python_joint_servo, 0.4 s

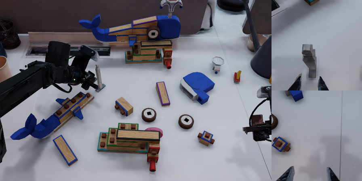R joints -11 74 60 -41 -9 -13, 343 -335 167, 57 6 -82, 11 -99 0, 39. L joints -8 129 105 -21 19 21, 580 157 89, 57 -43 -70, -60 -80 0, 21. Camera 6 2 707, 64 0 -77, 1 -100 1
right.servo_j([-0.186, 1.293, 1.051, -0.708, -0.160, -0.229])
right.gripper.move(0.039)
left.servo_j([-0.146, 2.248, 1.826, -0.372, 0.336, 0.373])
left.gripper.move(0.021)

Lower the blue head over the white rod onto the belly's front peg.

right.servo_j([-0.202, 1.341, 0.948, -0.469, -0.263, -0.270])
right.gripper.move(0.046)
left.servo_j([-0.142, 2.168, 1.832, -0.461, 0.319, 0.353])
left.gripper.move(0.020)
